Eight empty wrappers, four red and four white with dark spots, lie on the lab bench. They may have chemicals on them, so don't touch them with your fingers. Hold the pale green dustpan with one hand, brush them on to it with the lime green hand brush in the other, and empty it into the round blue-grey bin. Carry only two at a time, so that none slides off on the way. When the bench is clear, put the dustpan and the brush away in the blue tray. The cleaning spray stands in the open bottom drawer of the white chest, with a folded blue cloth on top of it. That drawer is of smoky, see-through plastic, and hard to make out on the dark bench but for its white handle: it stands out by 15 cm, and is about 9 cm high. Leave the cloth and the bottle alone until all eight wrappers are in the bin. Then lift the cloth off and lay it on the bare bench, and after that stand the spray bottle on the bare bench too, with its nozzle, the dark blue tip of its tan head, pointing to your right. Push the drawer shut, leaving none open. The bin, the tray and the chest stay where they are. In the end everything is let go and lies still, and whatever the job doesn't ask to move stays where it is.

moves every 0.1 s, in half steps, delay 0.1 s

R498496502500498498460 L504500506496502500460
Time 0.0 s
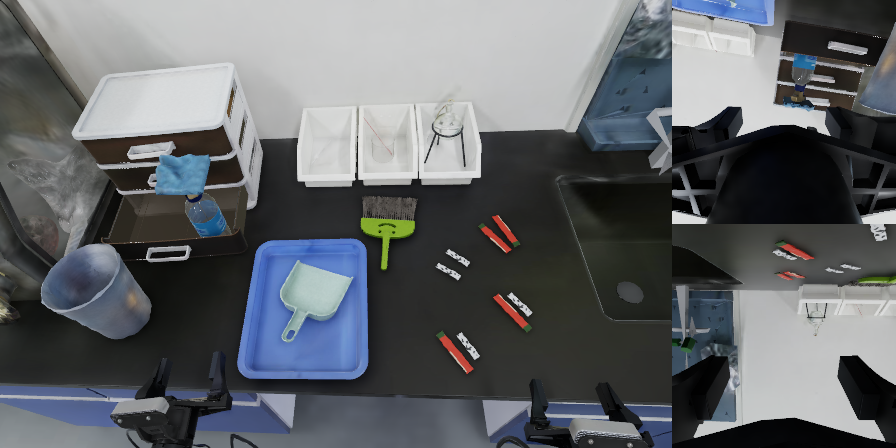C554 R578676294508527596400503507085 L424670305498510599401516496085

R498492502500498496460 L509500511492504501460
R494480506499494490474 L522498529484512499463
R491470511501492484493 L533490542480518499482
R489458515503488480500 L546478557478522499494
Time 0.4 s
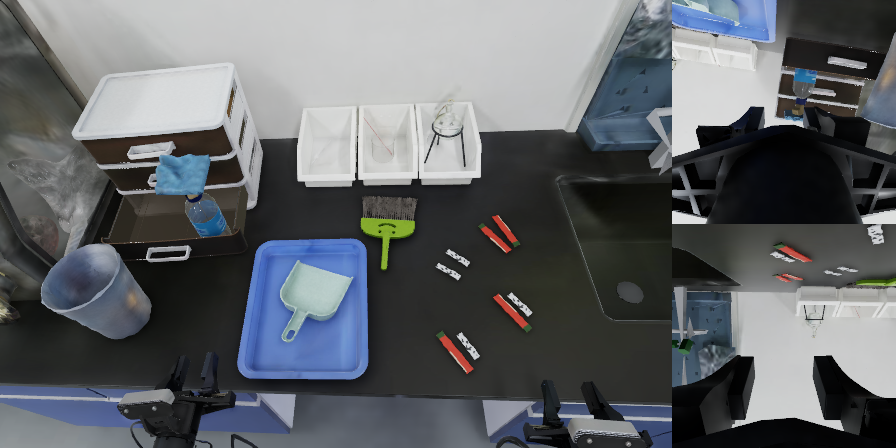C554 R577677294507528596400504506045 L426674307501521598401516498036

R487440519507486478500 L553462569480522499500
R487434519511488481500 L548454565486520499500
R489432519513488481500 L553458569488518499500
R487434521513488479500 L557466572486516497500
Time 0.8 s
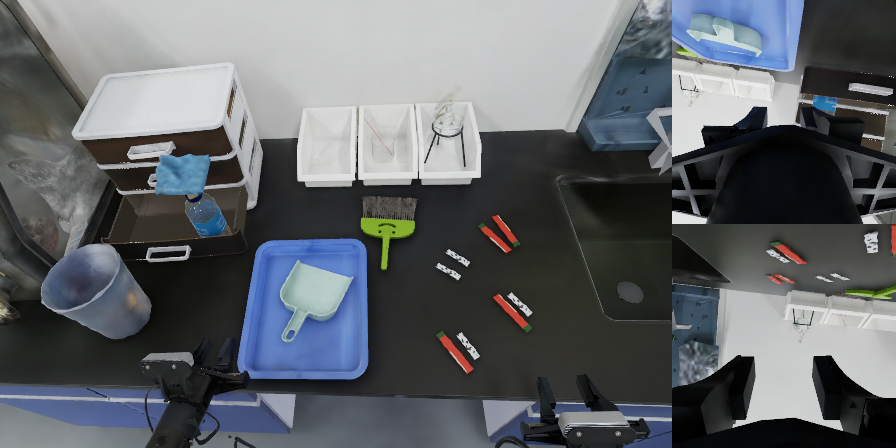C554 R575675296502530595401514498045 L434676315513540591402516507033

R487434521513488477500 L561468576486516497500
R485436523515486477500 L565468576486514497500
R484438525515486477500 L567470576488512497500
R484440525515486477500 L571474575486512497500
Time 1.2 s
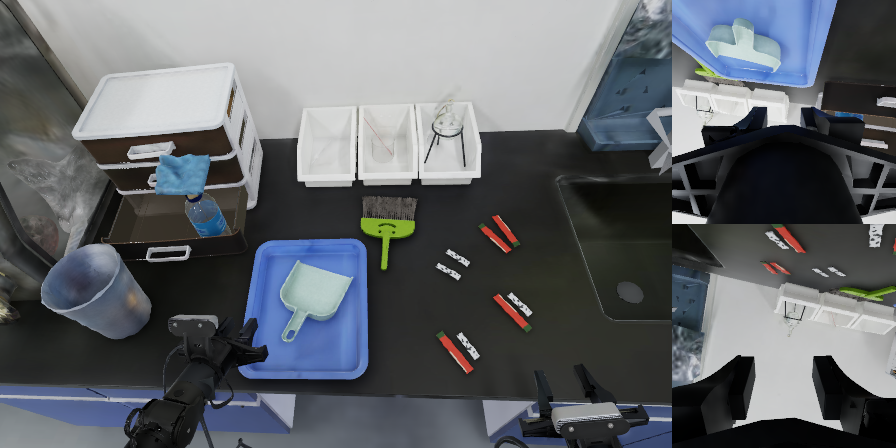C554 R573671298499529596403523492045 L442677324520551584402517513033

R487444521515490481500 L554474557492508499500
R485446521517490479500 L556476554492506501500
R484446525517488477500 L562478558492506501500
R480446527518486475500 L570478566490506501500
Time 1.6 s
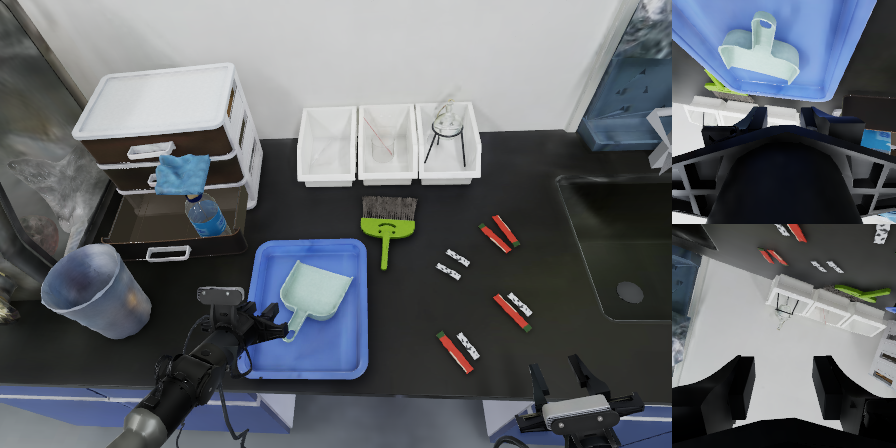C554 R571669301495526596407534486045 L452681334524563574403518516033

R481448523517488481500 L556472552
R479448523517488481500 L555474550496502502500
R478450526517486479500 L562476552494502502500
R474448528518484475500 L570476560492502503500
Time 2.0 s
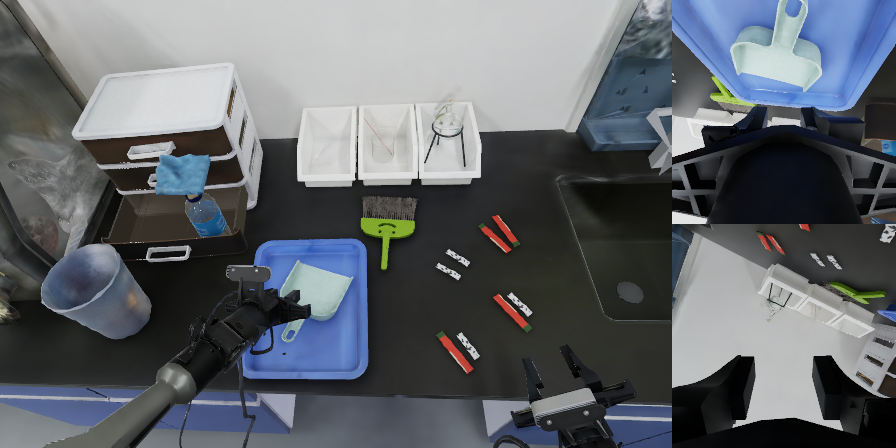C554 R568668304491524597412544481045 L461684342524569568403517517033

R480448525519488479500 L553470547
R478448526519486479500 L555472544498500502500
R474448528521486477500 L561472546496500502500
R470448530522484474500 L572472553496500504500
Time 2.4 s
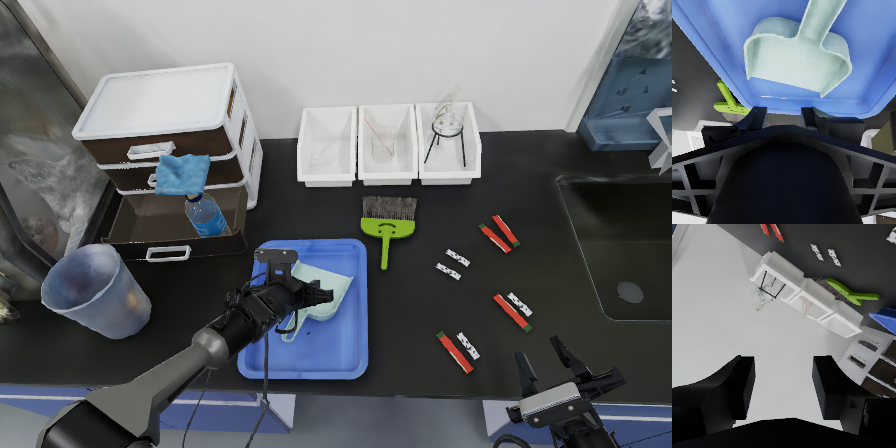C554 R565666306487522597419554477045 L470687348523574563403516517033

R476450526519488481500 L553464541
R476450526519488481500 L553464539500498502500
R474450528521488481500 L559466542498496502500
R470450532523486478500 L571466547496496502500
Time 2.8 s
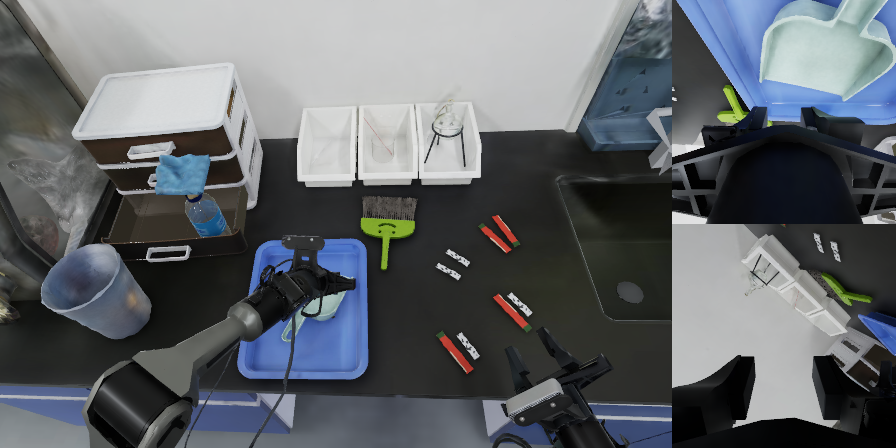C554 R561666309482520596429565473045 L479691354520579558402512517033

R478450528521490485500 L550456535
R476448528521490483500 L550456533500498500500
R472450532521488481500 L557456538500498502500
R470448534523486478500 L567458542500498504500
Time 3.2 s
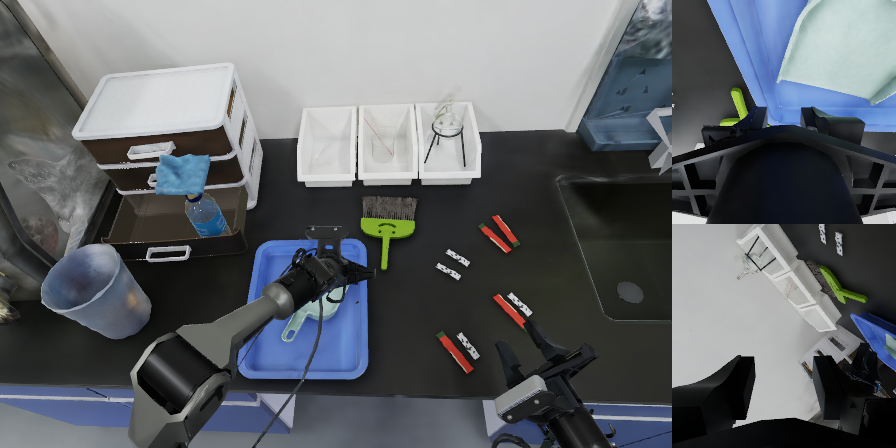C554 R557665311476518595440575471045 L488696361517583554402511515033

R466448536524484476500 L571460541500498504500
R464448536526482476500 L567458540500498504500
R466450534526484476500 L561454536500498502500
R476450528523488484500 L542440523
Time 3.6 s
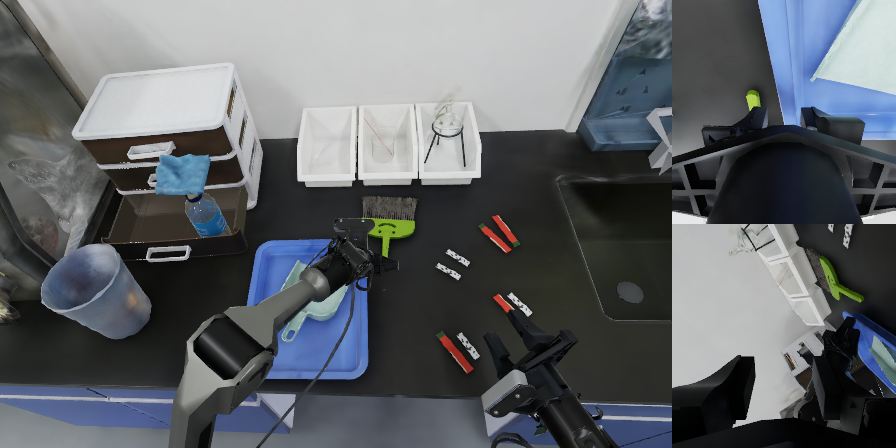C554 R551664315469516594456585471045 L501704368512587548401506513033

R480452525521492489500 L533434518504498500500
R479454523519492491500 L531440514
R481454523519492491500 L531444512504500500500
R483452523518494493500 L528448506
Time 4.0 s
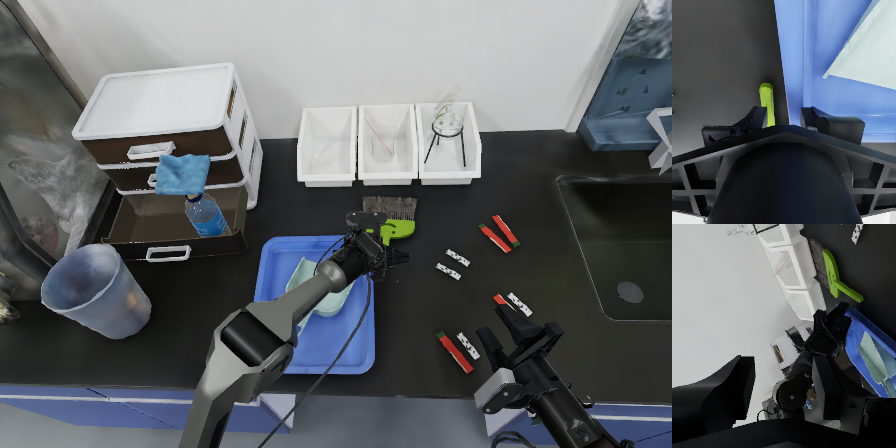C554 R549664317466515593464589472045 L505704372511587548401506512033

R485452521518494495500 L524452502
R487454519518496497500 L518454499500500500500
R487454517518496497500 L516458495
R487454517516496497500 L514460493
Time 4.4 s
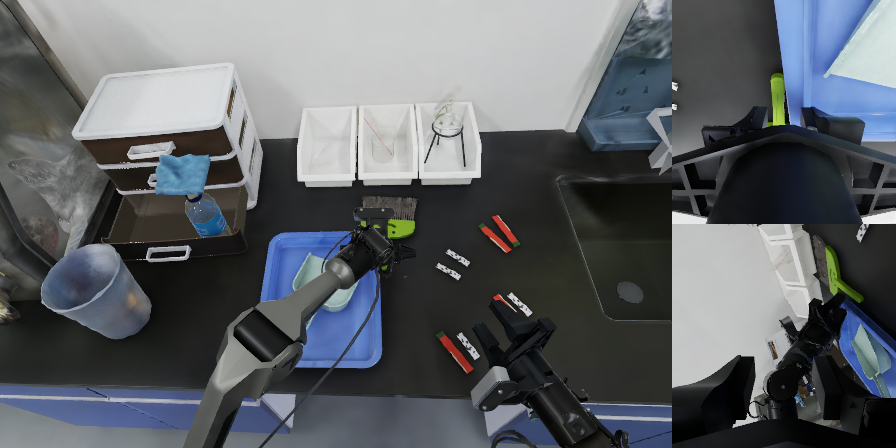C554 R547664318464515592470591473045 L508704374511586549401506513033

R491454519516496499500 L514464493
R491454519516498501500 L513466491498500502500
R491454517516498501500 L509466487
R495454516514500503500 L505466484
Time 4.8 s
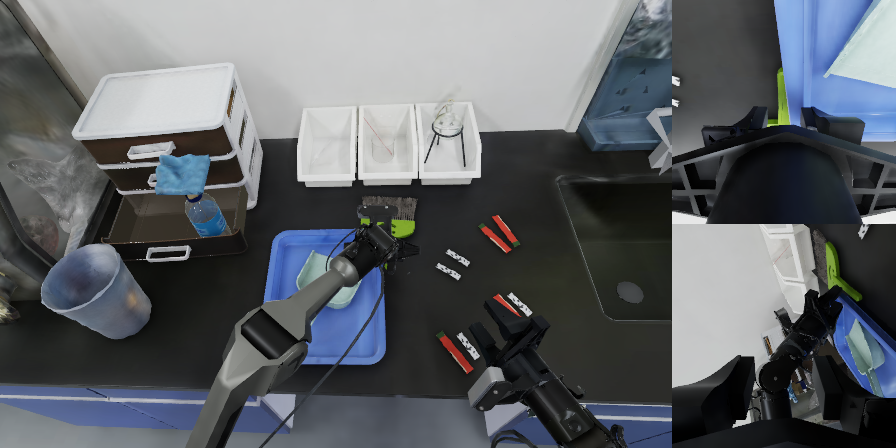C554 R546665319462516591474593473045 L510704376511586549401506513033

R499452516512500505500 L501466482
R499452514512500507500 L501466482
R497454514512500507500 L501466482
R499454514512502505500 L501466482
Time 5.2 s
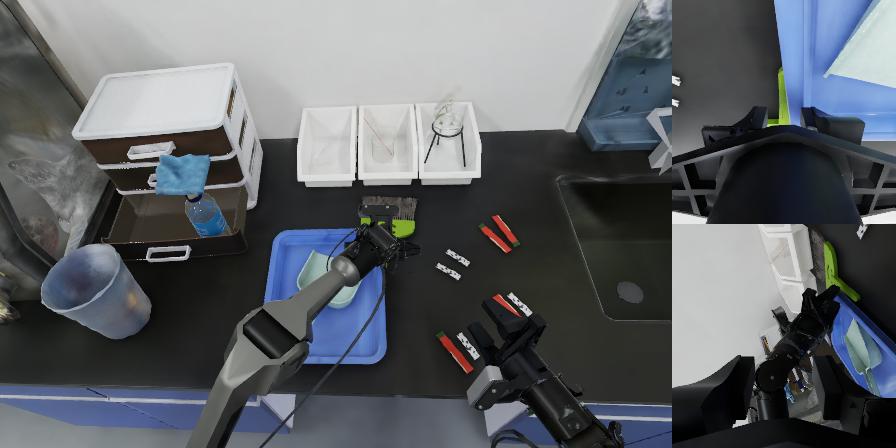C554 R545664319461516591474593473045 L511704376511586549401505513033

R501462512510502505500 L501466482
R500476506508502503500 L501466482
R500486502 L501466482
R500492500 L501466482
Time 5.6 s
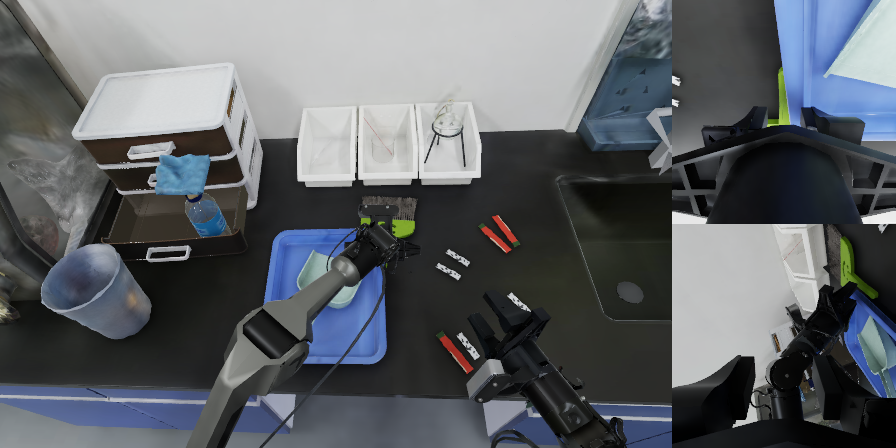C554 R545660321462511592472593477045 L511704376511586549401505513033

L501466482
L501466482
L501466482
L501466482
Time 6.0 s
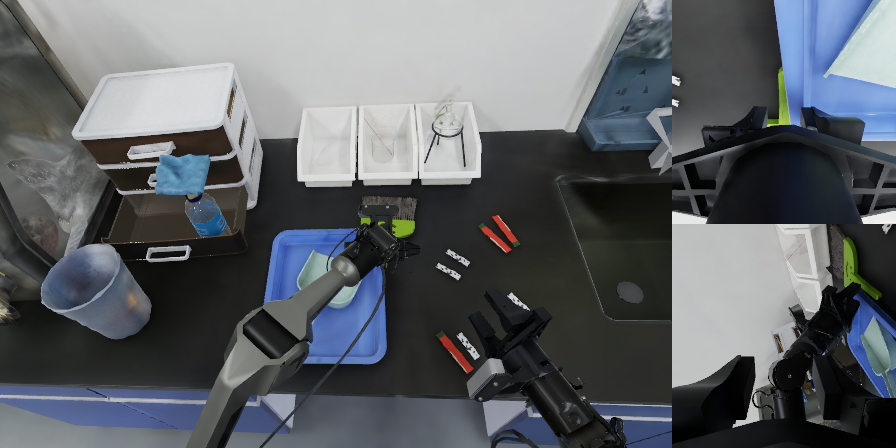C554 R546660321462510592472593478045 L511704376511586549401505513033

L501466482
L501466482
L501466482
L501466482
L499466482
L497466478
L492466476
L488466473
L484466469
L480468467
